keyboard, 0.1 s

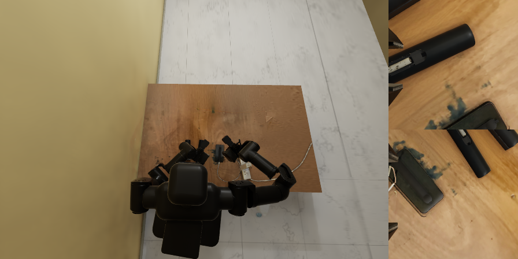R 254 1342 258, -24 94 23, 71 1 70, 71. L 41 1435 238, 14 97 22, 80 2 -59, 44. Camera 1509, 0 95 30, 100 1 0

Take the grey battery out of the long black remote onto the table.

L> r1 w2 q4 x9
